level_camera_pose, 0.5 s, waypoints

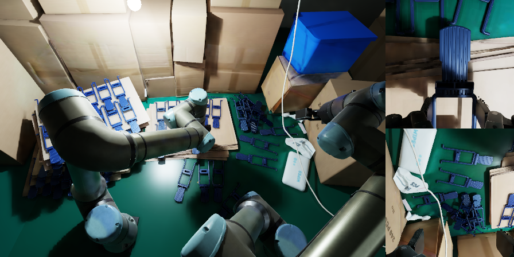R 429 582 448, 1 88 48, -100 -4 9, 88. L 34 910 579, 0 100 3, -100 0 2, 55. Camera 992, 2 82 57, 100 -2 0
R607646362501588548400496509088 L509727395500600503400500502055

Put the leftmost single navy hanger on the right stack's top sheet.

L509732397500600502400500502037
